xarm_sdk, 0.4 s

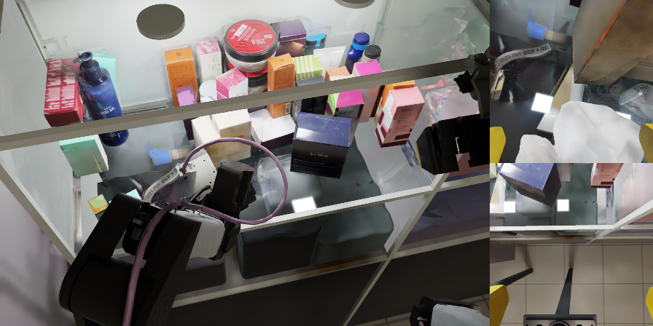R 194 -274 312, 48 -1 -88, -2 -100 0, 94. L 371 58 27, 76 0 -65, 20 -95 24, 93. Camera -101 97 820, 55 -12 -83, -22 -98 0
right.set_servo_cartesian([194.2, -274.3, 312.5, -180.0, -28.8, -0.9])
right.set_gripper_position(850)
left.set_servo_cartesian([371.1, 58.2, 26.9, 159.8, -46.0, 27.0])
left.set_gripper_position(841)

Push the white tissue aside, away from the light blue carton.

right.set_servo_cartesian([194.2, -274.3, 312.6, -180.0, -28.8, -0.9])
left.set_servo_cartesian([371.6, 21.3, 26.1, 160.2, -46.4, 28.6])
left.set_gripper_position(850)
